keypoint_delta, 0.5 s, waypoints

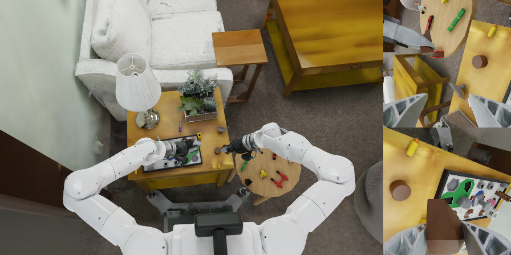R 159 1250 433, -62 78 7, -72 -54 -44, 34. L 17 1203 424, 74 61 28, -56 79 -25, 43. Camera 1433, -1 92 40, 100 1 0

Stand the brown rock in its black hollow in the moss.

R460493533453468435497469427 L522517528546464435518476469
